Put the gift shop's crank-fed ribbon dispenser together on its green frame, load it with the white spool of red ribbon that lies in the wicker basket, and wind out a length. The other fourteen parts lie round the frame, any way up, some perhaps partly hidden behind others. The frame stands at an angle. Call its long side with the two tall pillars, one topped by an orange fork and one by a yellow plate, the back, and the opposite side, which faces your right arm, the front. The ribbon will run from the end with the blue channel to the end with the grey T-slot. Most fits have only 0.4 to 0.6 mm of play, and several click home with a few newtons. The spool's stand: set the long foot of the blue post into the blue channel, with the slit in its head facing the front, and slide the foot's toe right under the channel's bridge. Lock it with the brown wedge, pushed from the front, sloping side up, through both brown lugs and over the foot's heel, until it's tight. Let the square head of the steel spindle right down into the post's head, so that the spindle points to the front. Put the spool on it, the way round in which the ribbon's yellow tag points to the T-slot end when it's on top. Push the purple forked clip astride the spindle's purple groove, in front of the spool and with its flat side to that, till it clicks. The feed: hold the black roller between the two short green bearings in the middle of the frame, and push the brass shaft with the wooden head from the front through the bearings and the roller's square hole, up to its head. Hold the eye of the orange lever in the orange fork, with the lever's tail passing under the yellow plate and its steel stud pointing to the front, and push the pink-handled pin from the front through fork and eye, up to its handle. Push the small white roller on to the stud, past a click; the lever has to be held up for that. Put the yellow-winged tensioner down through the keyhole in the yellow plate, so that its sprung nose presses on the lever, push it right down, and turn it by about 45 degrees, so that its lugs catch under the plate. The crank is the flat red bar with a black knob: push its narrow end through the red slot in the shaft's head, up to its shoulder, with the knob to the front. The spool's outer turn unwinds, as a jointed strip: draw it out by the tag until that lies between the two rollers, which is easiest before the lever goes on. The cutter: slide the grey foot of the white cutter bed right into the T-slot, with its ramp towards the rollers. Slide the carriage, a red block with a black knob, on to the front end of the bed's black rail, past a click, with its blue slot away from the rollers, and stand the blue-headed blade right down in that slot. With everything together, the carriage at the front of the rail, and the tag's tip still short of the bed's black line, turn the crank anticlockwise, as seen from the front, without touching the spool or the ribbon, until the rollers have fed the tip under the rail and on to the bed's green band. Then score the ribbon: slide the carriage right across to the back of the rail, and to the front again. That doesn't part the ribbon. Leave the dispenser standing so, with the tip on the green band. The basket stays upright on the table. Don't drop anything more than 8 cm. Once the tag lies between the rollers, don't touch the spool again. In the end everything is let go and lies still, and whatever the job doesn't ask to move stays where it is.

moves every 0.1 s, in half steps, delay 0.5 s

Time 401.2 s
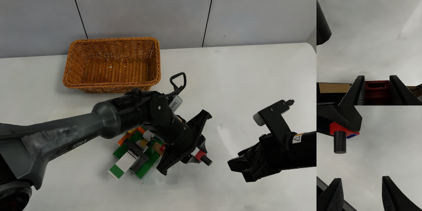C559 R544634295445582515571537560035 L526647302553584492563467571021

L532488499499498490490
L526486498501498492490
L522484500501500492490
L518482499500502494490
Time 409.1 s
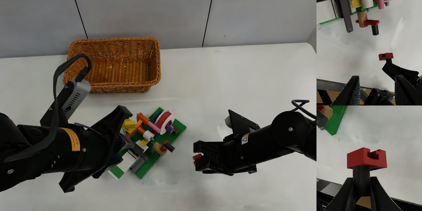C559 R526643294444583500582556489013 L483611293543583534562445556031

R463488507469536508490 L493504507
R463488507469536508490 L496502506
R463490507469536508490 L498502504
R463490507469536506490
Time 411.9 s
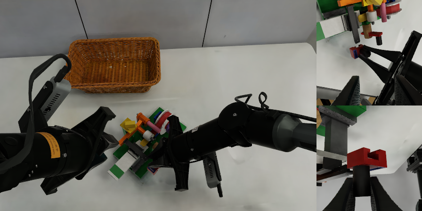C559 R498643298430571495508501400014 L478609293540583539562444555031

R498496500
hold
hold
R500496502500500504490
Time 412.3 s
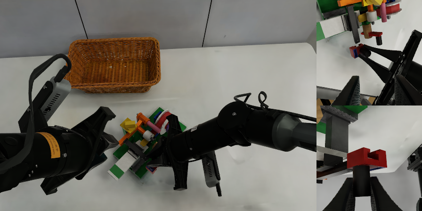C559 R497642298429570495508501400014 L478609293540583539562444555031

R500494504
R500494502500500504490
hold
hold
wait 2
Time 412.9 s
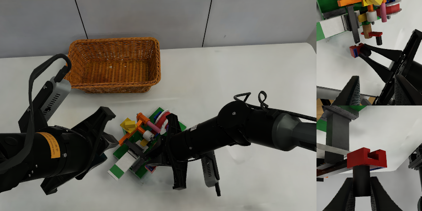C559 R497642299428570496507501400014 L478609293540583539562444555031

R502500500
R498500500
R496500500500498502490
R494500502
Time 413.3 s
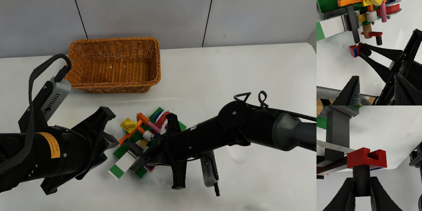C559 R496641299428569496507501400014 L478609293540583539562444555031

R492500503
R492502505
R491506507
R492508505
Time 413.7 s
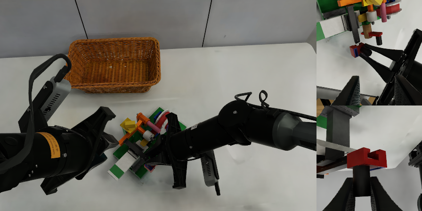C559 R496641299427569495508501400014 L478609293540583539562444555031

R492508505
R493506507
R494504506
R494502506
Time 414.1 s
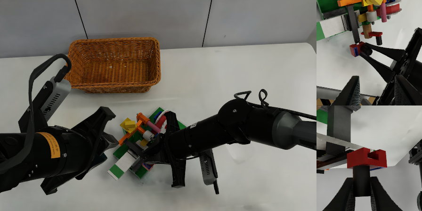C559 R495640299426568495508502400014 L478609293540583539562444555031

R496502504
R496502504
R496502504
R498502504
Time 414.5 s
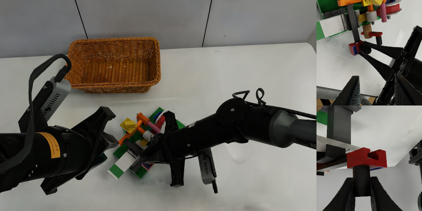C559 R495641300427568495508501400014 L478609293540583539562444555031

hold
hold
hold
hold
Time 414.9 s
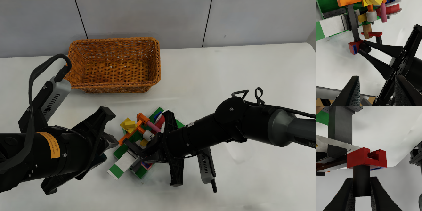C559 R495641300427568495508501400014 L478609293540583539562444555031

R496500504
R491500507
R489500509
R489500511
R487500511
R489500509500500498490
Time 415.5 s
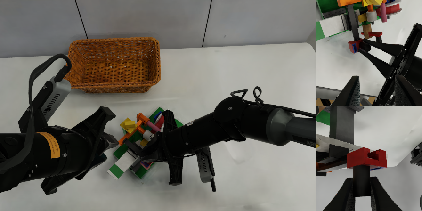C559 R494641301427568495508501400014 L478609293540583539562444555031

R489500509
R489500511
R489500509
R489500509500500498490
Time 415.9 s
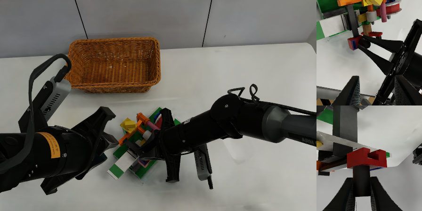C559 R493641302427568495508501400014 L478609293540583539562444555031

R487500509
R489500509
R498500504
R506500498500502500490
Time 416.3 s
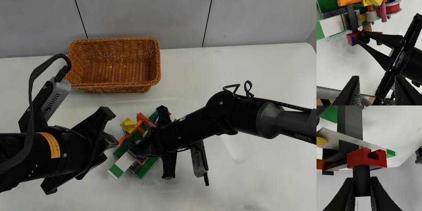C559 R491641304427568495508500400014 L478609293540583539562444555031

R508500497
R506500496
R506500496
R506500496
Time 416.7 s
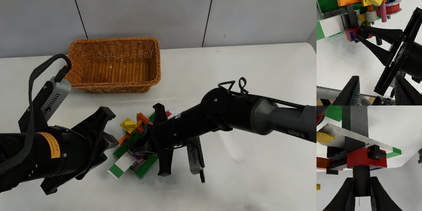C559 R489641305428569494508500400014 L478609293540583539562444555031

R506500496
R506500494
R506500496
R504500498
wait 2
R500500498500500500514
R500500498500498500509
